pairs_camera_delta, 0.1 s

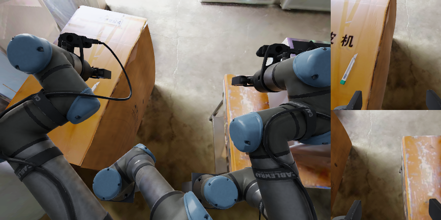R 307 -97 630, 3 -6 100, 100 7 -3, 88. L -261 -131 633, 2 -9 100, 100 8 -2, 86. Camera 1052, 2 -41 -91

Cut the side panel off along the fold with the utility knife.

L: position x=-17 y=+2 z=+25 rotation rx=+2.6 ry=+1.4 rz=+1.5 grip=-35
